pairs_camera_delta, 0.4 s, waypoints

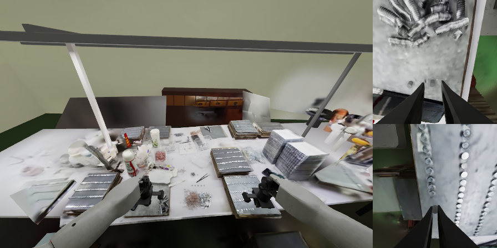R 408 468 682, -2 85 52, -1 -52 85, 8. L -238 481 725, -3 86 51, 1 51 -86, 28. Base. Camera 828, 2 -86 -52

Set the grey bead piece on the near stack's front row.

R: position x=+2 y=+6 z=+2 rotation rx=+0.1 ry=-0.1 rz=+0.0 grip=-5 | L: position x=-4 y=-1 z=+3 rotation rx=+0.3 ry=-0.1 rz=+0.0 grip=+1 | base forward=+0 left=+0 turn_left=+0.0
